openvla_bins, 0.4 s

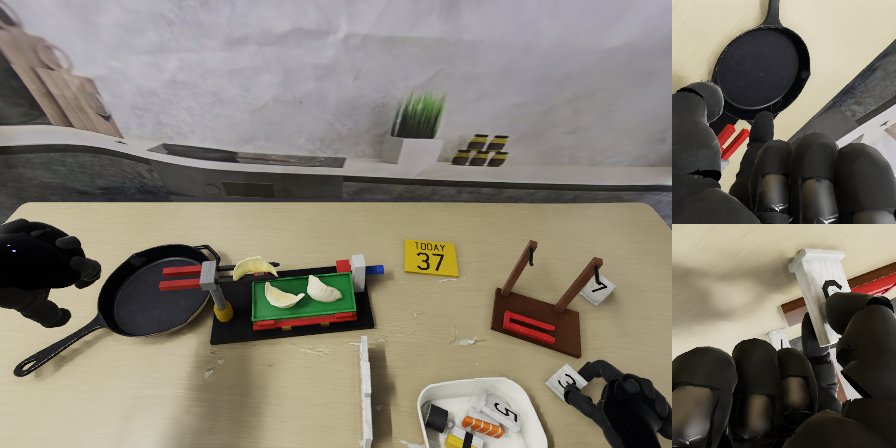R 367 238 554, -41 -7 91, -85 40 -35, 7, tips -29 -154 181, -15 -163 178, -26 -129 97, -21 -133 86, 2 -125 79. L -341 96 458, -7 70 71, 0 -71 70, 33, tips -39 128 201, -18 166 196, -20 121 110, -9 124 99, -1 121 84. Camera 615, -1 -70 -72

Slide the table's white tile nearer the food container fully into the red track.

128 115 114 128 128 128 0 128 128 128 128 128 128 128 128 128 128 128 128 128 128 128 128 128 128 128 128 128 86 128 128 128 128 128 128 128 128 128 128 128 128 128 128 128
